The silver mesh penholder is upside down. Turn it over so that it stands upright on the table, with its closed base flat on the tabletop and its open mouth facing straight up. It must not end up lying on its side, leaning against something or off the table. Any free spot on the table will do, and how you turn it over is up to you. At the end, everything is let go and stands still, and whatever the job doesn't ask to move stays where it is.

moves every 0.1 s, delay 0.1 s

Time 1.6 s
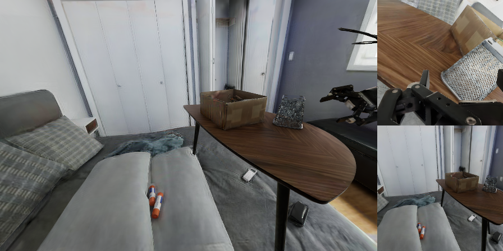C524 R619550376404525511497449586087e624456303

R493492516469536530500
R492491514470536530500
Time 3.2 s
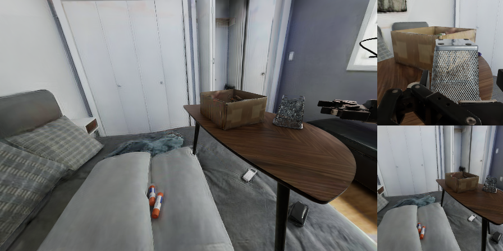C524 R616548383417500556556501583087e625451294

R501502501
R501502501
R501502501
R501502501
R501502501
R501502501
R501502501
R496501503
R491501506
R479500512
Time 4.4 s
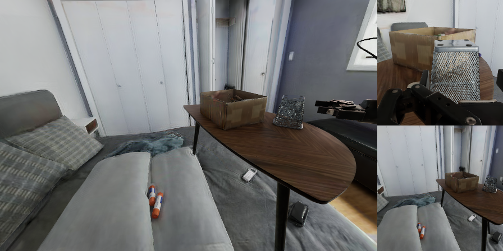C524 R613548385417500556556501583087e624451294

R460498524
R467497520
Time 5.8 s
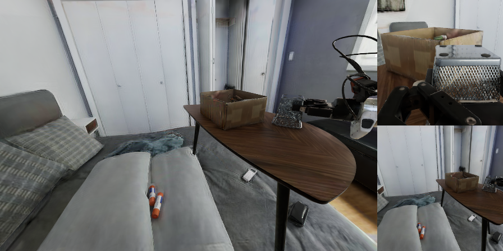C524 R600548394417500556556500583077e620451295

R502484499
R506474497
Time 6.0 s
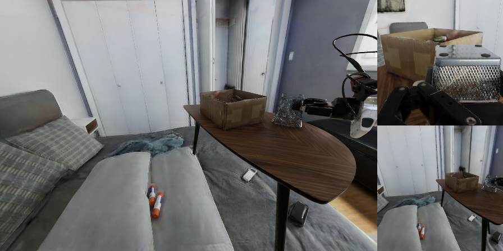C524 R600547394417500556556500583077e620451294

R509466494
R510467491
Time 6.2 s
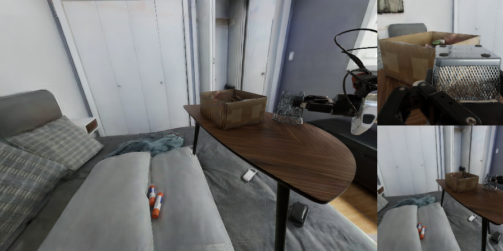C524 R601543395418500557557501582077e620449292

R510472487
R505483487
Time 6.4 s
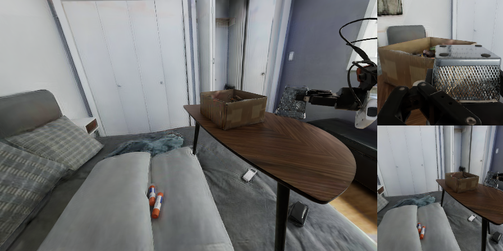C524 R603538395418499557557500582077e621448287

R502494487
R499502488
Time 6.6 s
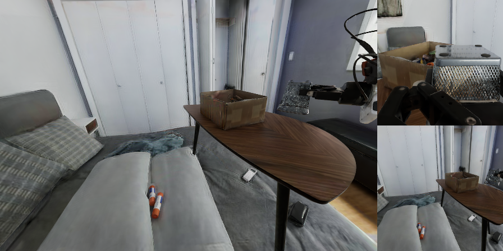C524 R604534395418499558558500582077e622446284

R498506489499497499490
R498506490499497499490
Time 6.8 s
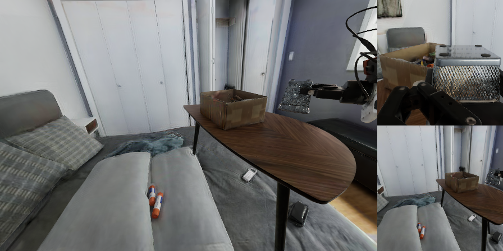C524 R604534394418499558558500582077e622446283

R499505491499497499490
R500504493
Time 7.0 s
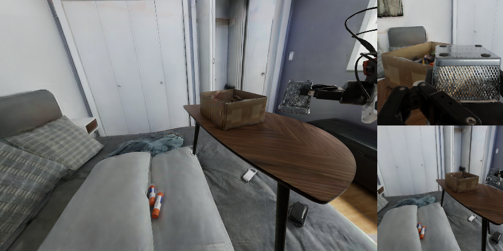C524 R603534394418500557557500582077e622446283

R501502495
R501500497
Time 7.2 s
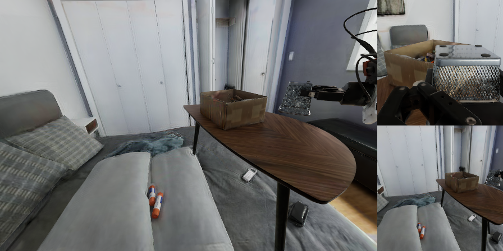C524 R603535393417501556556501583077e623446283

R501499498
R500498499
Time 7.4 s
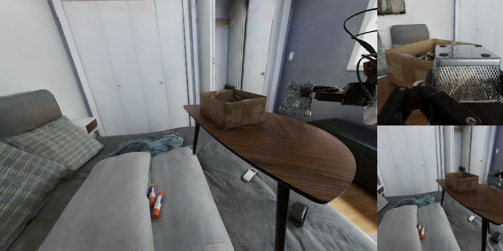C524 R603536392417501556556501583077e623446283

R499498499
R499498499
R499498499
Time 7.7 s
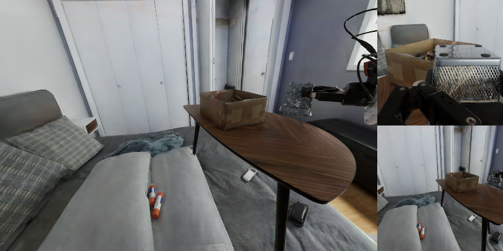C524 R604536392417501556556501583077e623446283

hold
hold
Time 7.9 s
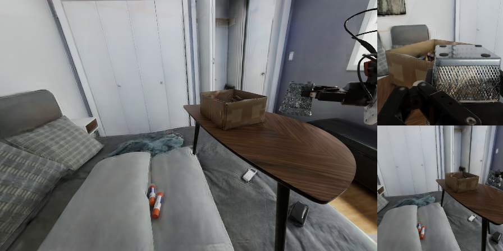C524 R603535392417501556556501583077e623446283

hold
hold
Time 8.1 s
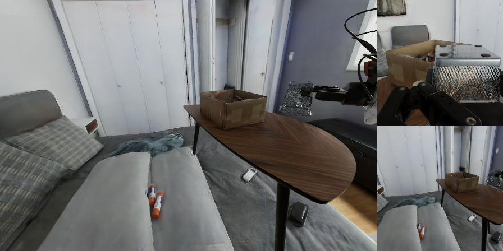C524 R603535392417500555555501583077e623446283

R502497496507499496490
R504494491513498492490
R507491487528494483490
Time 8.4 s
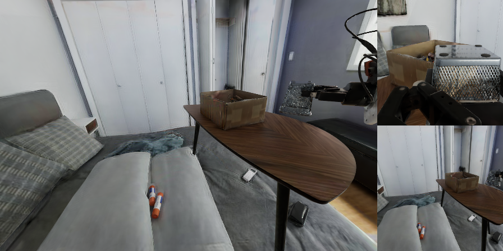C524 R603535391416500555555498584077e623446283

R508490485540491476490
R509491486552489471490
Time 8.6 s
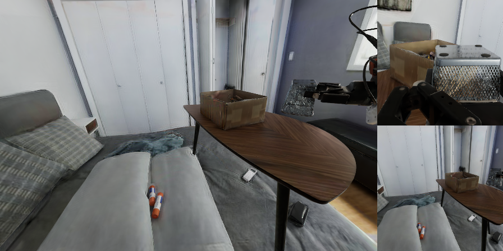C524 R604534389415500552551482584077e623446282

R508494489559488469490
R506498492563487469490
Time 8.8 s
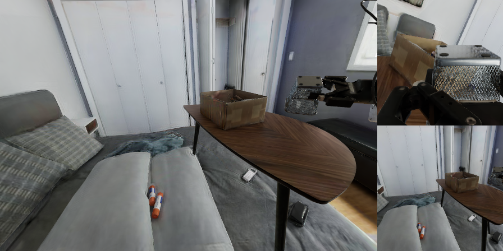C524 R605531385412499547542454578077e624446282

R506503495565486470490
R505508497567486472490
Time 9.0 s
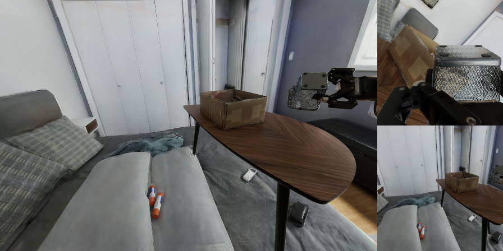C524 R606529382409498541529426560077e625446282

R505512498568486474490
R505515499569485477490
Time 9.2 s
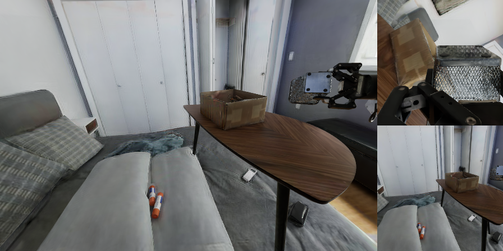C524 R606528380406498535514407533077e625447285

R505516499570485479490
R505517500571484482490
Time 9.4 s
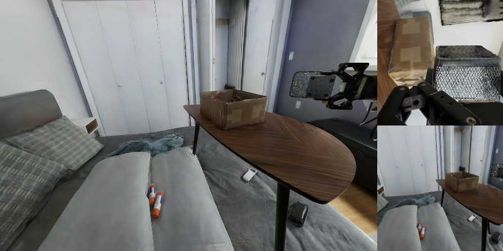C524 R607529378404498528502400499077e625449289

R504517500572484484490
R503519500572484488490
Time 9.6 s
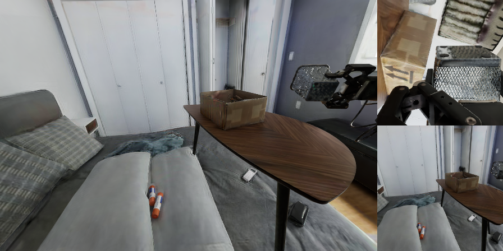C524 R607530377402498521494407464077e625450293

R503521500573483491490
R503525500573482494490
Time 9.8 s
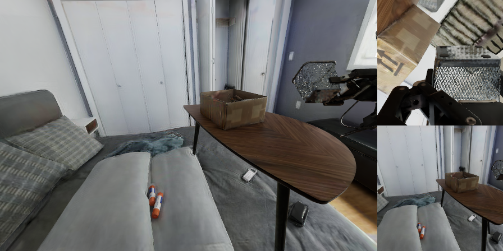C524 R607531375401499513492426433077e626453297

R503530499573482497490
R502548499558484499490
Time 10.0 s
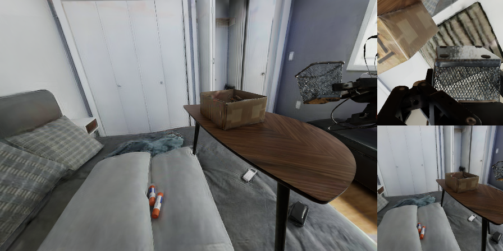C524 R608534374400499505496455411077e626455301

R502564499543486501490
R501565502526490502490
